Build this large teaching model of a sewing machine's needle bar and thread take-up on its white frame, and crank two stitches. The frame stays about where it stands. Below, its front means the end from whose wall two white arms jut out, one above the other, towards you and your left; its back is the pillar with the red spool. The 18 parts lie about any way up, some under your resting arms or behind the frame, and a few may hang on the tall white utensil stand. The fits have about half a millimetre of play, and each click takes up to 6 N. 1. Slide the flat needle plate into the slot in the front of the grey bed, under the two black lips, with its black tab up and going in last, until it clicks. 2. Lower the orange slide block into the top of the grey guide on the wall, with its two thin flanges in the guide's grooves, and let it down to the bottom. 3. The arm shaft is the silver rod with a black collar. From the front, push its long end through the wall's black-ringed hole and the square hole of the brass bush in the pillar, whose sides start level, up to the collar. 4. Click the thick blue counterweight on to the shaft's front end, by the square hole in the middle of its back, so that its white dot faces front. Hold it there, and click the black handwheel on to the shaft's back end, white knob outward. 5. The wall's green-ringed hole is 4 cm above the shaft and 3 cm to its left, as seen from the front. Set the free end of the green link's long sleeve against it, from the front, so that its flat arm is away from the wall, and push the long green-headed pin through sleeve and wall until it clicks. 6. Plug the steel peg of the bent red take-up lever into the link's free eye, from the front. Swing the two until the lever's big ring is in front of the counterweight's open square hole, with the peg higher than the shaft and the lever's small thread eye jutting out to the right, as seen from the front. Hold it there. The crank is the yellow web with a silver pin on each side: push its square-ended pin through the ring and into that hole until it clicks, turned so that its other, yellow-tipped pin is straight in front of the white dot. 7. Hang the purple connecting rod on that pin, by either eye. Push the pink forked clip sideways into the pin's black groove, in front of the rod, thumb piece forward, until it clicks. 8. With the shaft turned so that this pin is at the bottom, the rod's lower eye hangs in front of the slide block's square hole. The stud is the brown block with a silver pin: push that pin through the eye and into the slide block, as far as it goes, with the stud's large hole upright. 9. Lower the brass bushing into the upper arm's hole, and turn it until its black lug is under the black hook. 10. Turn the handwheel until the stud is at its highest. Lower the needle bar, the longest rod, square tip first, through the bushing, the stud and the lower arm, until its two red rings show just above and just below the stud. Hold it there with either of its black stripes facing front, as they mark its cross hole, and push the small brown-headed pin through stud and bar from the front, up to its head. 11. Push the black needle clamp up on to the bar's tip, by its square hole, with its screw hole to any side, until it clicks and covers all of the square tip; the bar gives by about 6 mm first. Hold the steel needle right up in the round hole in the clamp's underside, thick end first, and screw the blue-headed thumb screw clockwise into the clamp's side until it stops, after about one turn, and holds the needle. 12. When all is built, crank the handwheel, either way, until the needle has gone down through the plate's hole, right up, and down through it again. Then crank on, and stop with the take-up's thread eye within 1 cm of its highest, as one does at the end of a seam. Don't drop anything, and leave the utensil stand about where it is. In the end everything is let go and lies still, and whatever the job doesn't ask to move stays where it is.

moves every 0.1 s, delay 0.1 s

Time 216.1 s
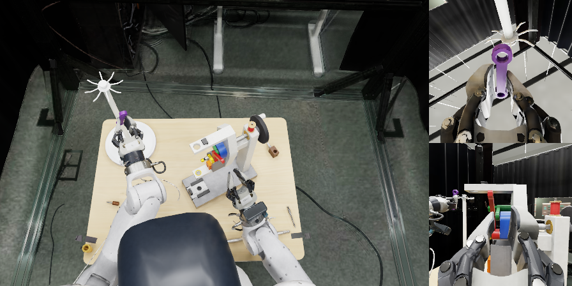C564 R518729341461434565586499550018e587762234 L435717379466471589414471458014e419762258

R510508498495499497500 L529518496508501529490
R510508497495499497500 L527518496508501530490
R510508497495499497500 L527518496507501530490
R511508497494499496500 L526517496508500530490e497500498
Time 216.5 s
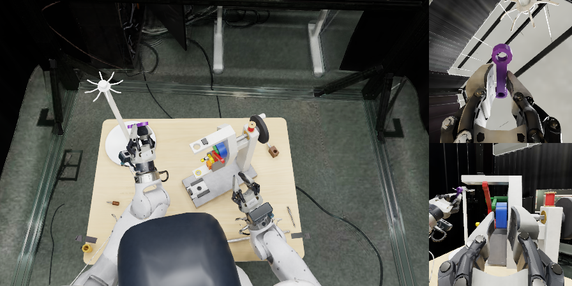C564 R522733340457441569586499552018e594756231 L448723376487446583435441452014e416762255

R511508497494499496500 L526516495509501530490e501500498
R510508496495499497500 L522519494508500529490
R510508496495499497500 L520519493508499530490
R510508497495499497500 L521518492509500530490
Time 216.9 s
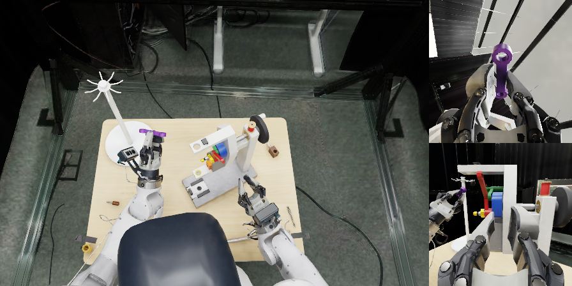C564 R526737338454449573585499553018e599750228 L459730372515435574465426442014e413762255

R510507497495499497500 L521516492509500529490
R509507497495499497500 L520516491509500529490e493498499
R508506497495499497500 L519515489509500529490
R508506498496499497500e506489493 L517516488509500529490
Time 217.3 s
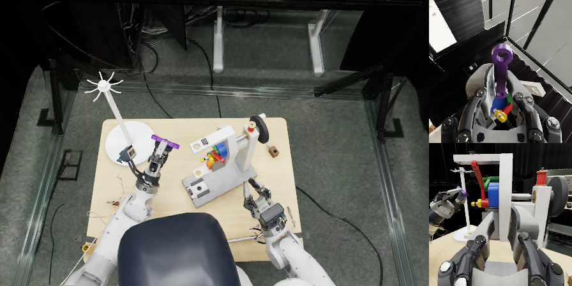C564 R530740337451457576584500554018e604745226 L468736368544437564497428431014e409760256

R508506498497499497500e505490493 L517516487509500529490
R508506498497499498500 L517515486509500529490
R507506498496499498500 L517514485509500529490
R507505498497499498500 L518514484510500529490
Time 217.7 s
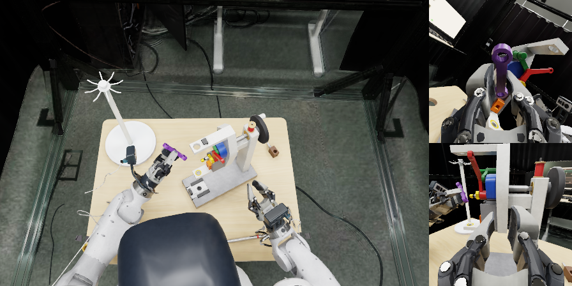C564 R533743337448463577583500556018e606740224 L476743362569454556526443422014e403759254

R507504498497499498500 L518513484510501529490
R507504498497500498500 L518512484509501529490
R506504498497500498500 L520511483510501530490
R506504498 L522509485510501529490
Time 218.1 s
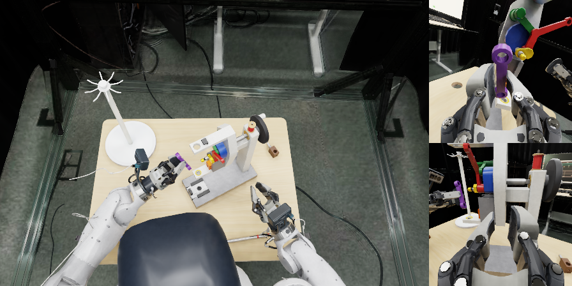C564 R535745336447467578583500556018e608737223 L482748357582476551543467416014e397756253

R505504498498499499500 L524507488510501529490
R506505499498499498500 L524501496507501520490
R506505499 L523496502505502512490
R504503499 L514497503503501505490
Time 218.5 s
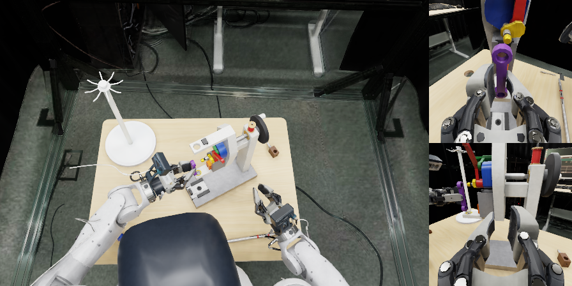C564 R537747335445470578582500557018e610734223 L491752354587501549549493413014e393754255

L505496501
hold
hold
hold
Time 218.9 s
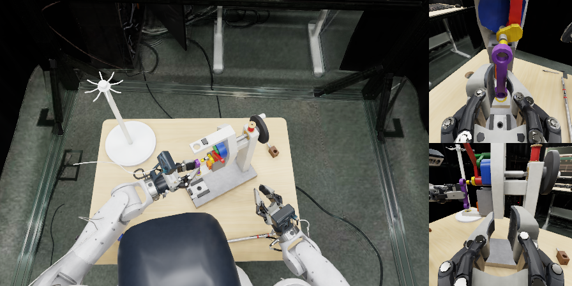C564 R538747335445470578582500557018e610733223 L493751354587502549549496413014e394754257

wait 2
L503499501
L506499502
L506499503500500499490
L504499502
L504500502
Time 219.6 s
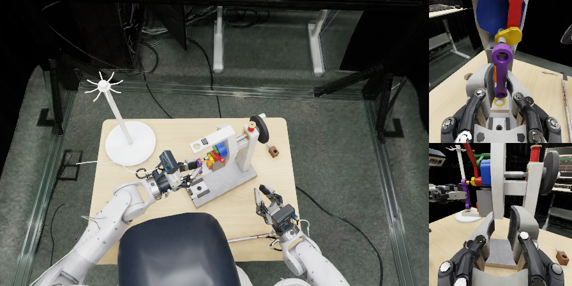C564 R538747335445470578582500557018e610733223 L495751355587501549549496413014e396755258

L505500503
L505500503
L502500502
hold
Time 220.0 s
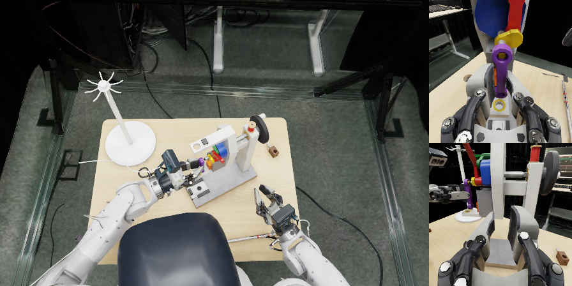C564 R538747335445470578582500557018e610733223 L496751356587501549549495413014e397755259

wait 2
L503500503
L506500504
L507500503
L504500502
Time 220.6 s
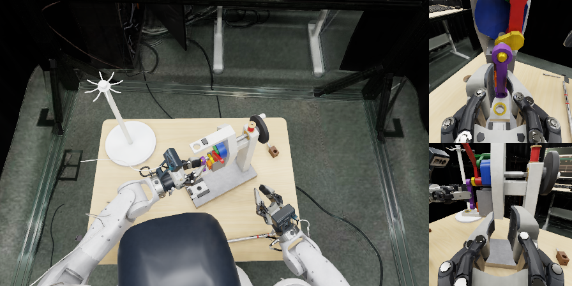C564 R538747335445470578582500557018e610733223 L498751357587501549549496413014e398755260

L503500502
L504500502
L505500503
L505500503
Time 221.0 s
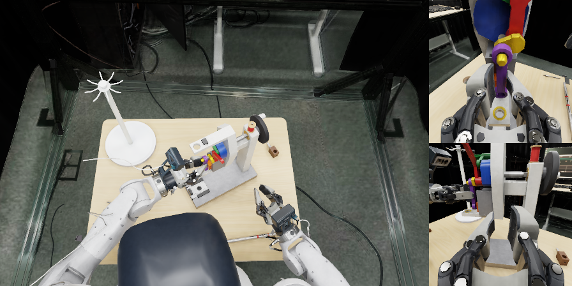C564 R538747335445470578582500557018e610733223 L499751357587501549549495413014e399756261

L503500502
hold
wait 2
L501500500500500500514
L501500500500500500512
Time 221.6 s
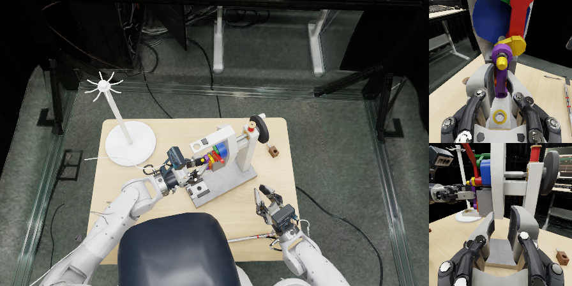C564 R538747335445470578582500557018e610733223 L500751358587501549549496413015e400756262

L501500500500500500509
hold
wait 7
L495500497
L490500495
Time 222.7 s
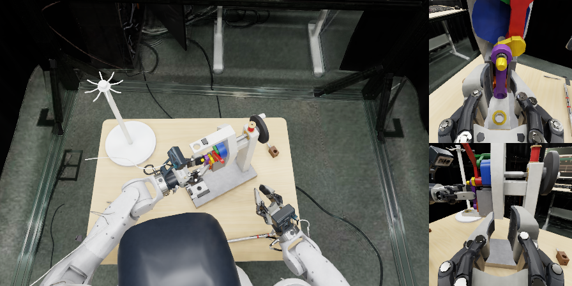C564 R538747335445470578582500557018e610733223 L500751358587501549549496413024e400756262

L482500490
L478500487
L472499483493499501500
L468496480487498502500
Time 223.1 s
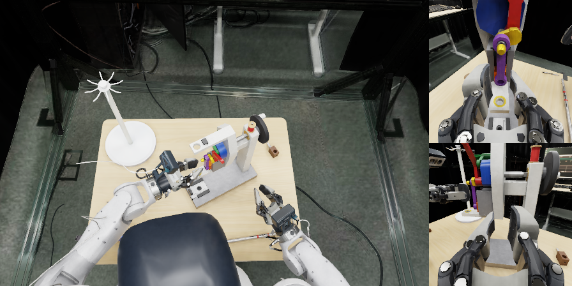C564 R538747335445470578582500557018e610733223 L493751354587502549549494413024e394754257

L464491475480497504500
L463491472473496507500
L466488471472496508500
L470488473472496509500
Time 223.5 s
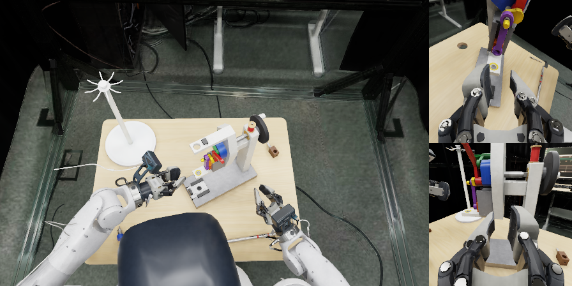C564 R538747335445470578582500557018e610733223 L479750344584526548555469422024e382747250

L473490474472495510506e483483505
L475489476473495510506e488485513
L478489477473495509500
L479491479473495510500
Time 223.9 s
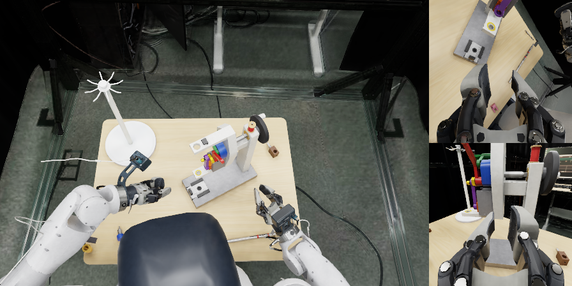C564 R538747335445470578582500557018e610733223 L467748331573560533567446449030e374738255

L482494479473495511500
L484496479472496512500
L487500478472497513500e490465536
L489503479473497513500e490460534
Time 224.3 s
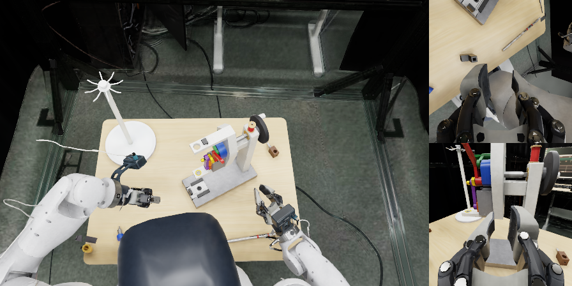C564 R538747335445470578582500557018e610733223 L460747322561579510578443474030e372730265

L490510478473498515500
L493514478474499515500
L498525478476501517500
L502534477479503519500
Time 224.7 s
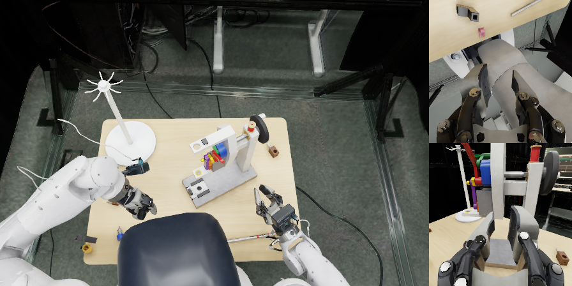C564 R538747335445470578582500557018e610733223 L458752313544587479589455497030e370714279

L509541479486506517500
L512543483493507515500
L516545486499506513500e527469536
L515546489503506513500
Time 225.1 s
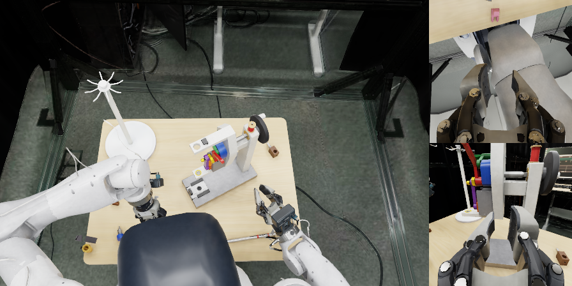C564 R538747335445470578582500557018e610733223 L462767305523590463597474497030e379706293

L509549493507505514500
L510550494508504513500
L507545494506503511500
L506539494505502509500
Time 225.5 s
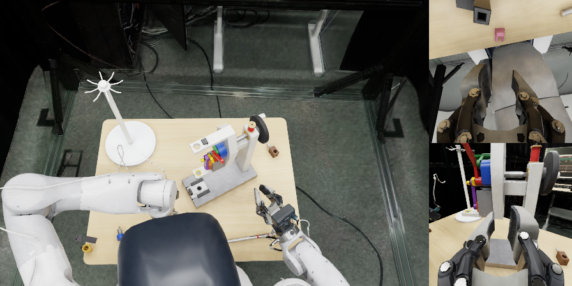C564 R538747335445470578582500557018e610733223 L469786302506595470599491490030e395694306

L504534494502500507500e531502513
L501530494501500506500
L499518498
L500506496
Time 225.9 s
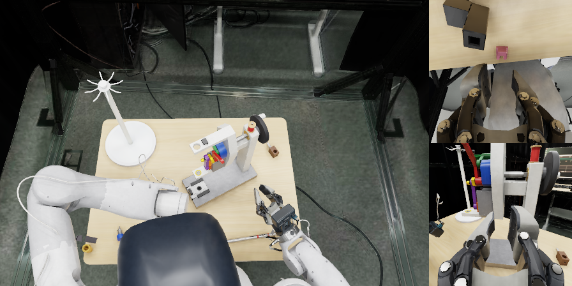C564 R538747335445470578582500557018e610733223 L470799300497597475599500489030e406695312

hold
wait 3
L501505498499501499500
L501509497499502499500
L500515497500504500500
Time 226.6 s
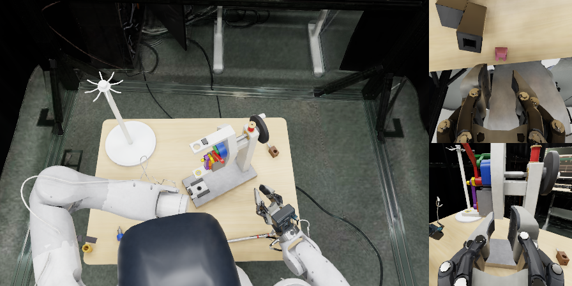C564 R538747335445470578582500557018e610733223 L470801300497596474599500488030e408696312

L501517496500504500500e519495506
L500513496e520489506
L496510501
L497510501
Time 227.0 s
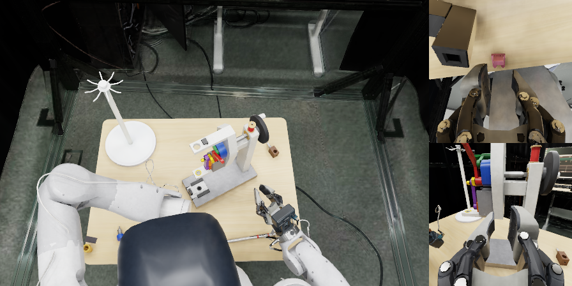C564 R538747335445470578582500557018e610733223 L471806298497596473599499485030e413695313

L499510499500501500500
L499506499e514491503
L499505499e516487504
L497505503
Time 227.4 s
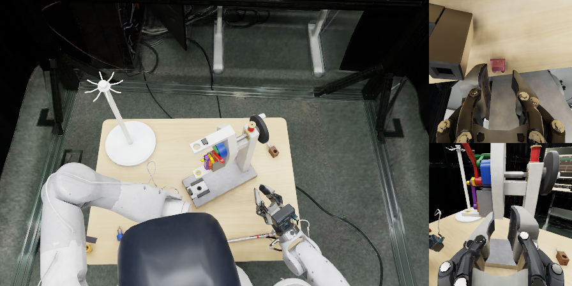C564 R538747335445470578582500557018e610733223 L471809297497596473599499484030e416695314

L497506501
L499506500
L499506498e512495502
L500504499e514491502
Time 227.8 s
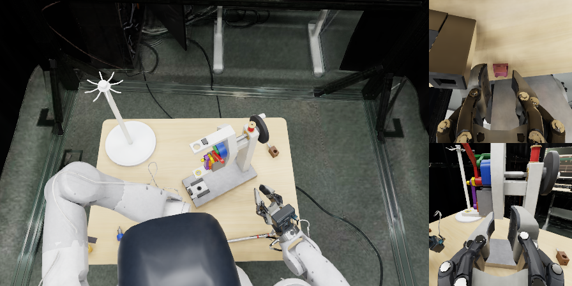C564 R538747335445470578582500557018e610733223 L471811296497596473599499484030e419694315

L497501503
L499500503
L500500502500500500470
L500500502500500500470
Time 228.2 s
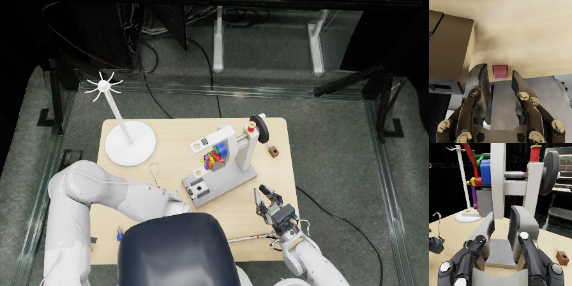C564 R538747335445470578582500557018e610733223 L471812297496596473599499484018e421692315

L499500501500500500482
L499500501500500500486
L499500501500500500486
L499500501500500500486
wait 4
L500494501
L500489501
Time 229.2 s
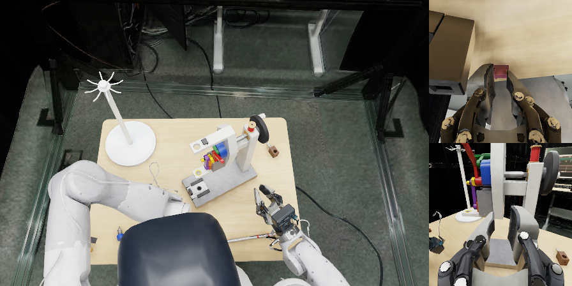C564 R538747335445470578582500557018e610733223 L470812297496596473599499484015e421691315

L502480500502501499490
L503473499503501498490e497473498
L506463501508504494490e491463494
L507458506514508491490
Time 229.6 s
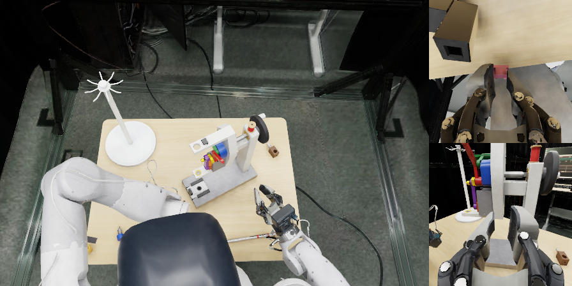C564 R538747335445470578582500557018e610733223 L471801298499598479598497481015e418682313

L511450508517510488490
L513445512519511486490
L513444518521512485490
L513445521521512485490
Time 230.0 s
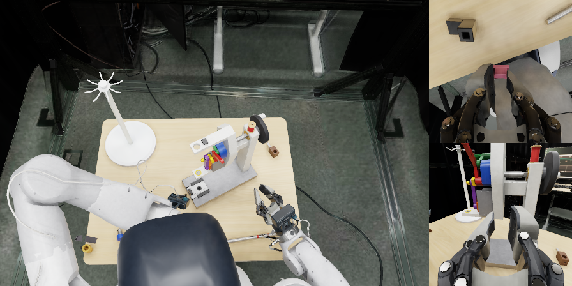C564 R538747335445470578582500557018e610733223 L475781304517598505592486464015e407667306

L512446525521511486490
L511447528521511486490
L510449531521511485490
L508452533521510485490e463494470
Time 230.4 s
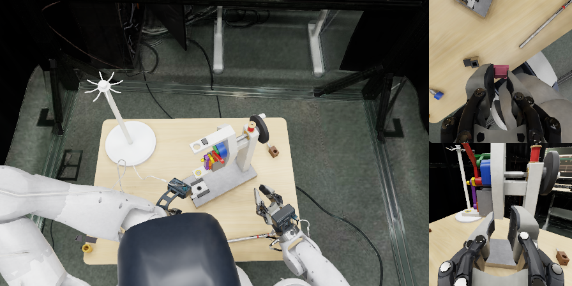C564 R538747335445470578582500557018e610733223 L481760316541587529581481444015e395657295

L507455536521510486490e465503473
L507457538520510486490
L507460542521510486490
L507462545521509485490
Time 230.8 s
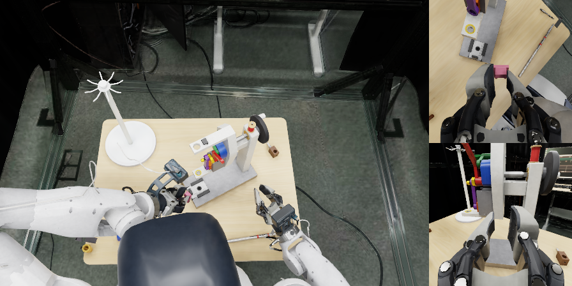C564 R538747335445470578582500557018e610733223 L485744329561567542568484428015e384657287

L508470545520509486490e487520501
L509476545519509486490e493524510
L513487539516508487490
L514495534514507490490
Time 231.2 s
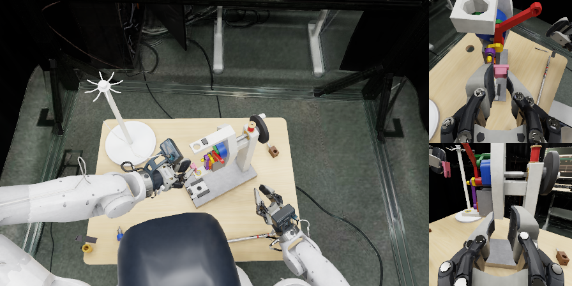C564 R538747335445470578582500557018e610733223 L490730349580535548553496415015e381664289

L516505522508505494490
L516509515504502497490
L511507506
L505502502e500508504
